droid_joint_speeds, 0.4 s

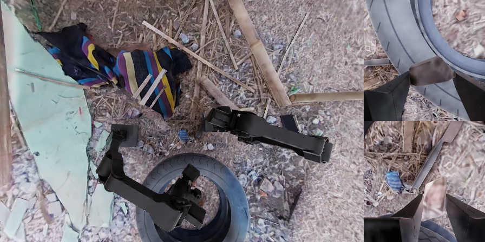R joints -21 71 60 -72 -4 70, 58 -173 209, -3 15 -99, 0 -99 -15, 23. L joints -26 119 120 -81 -9 8, -186 -12 241, 6 -22 -97, -80 58 -18, 50. Camera 53 4 834, 5 0 -100, 0 -100 0

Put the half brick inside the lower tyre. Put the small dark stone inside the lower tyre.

[0.54, 0.06, 0.11, -0.05, -0.01, 0.54, 1.00, -0.38, 0.56, 0.18, 0.36, -0.01, -0.06, 0.92]
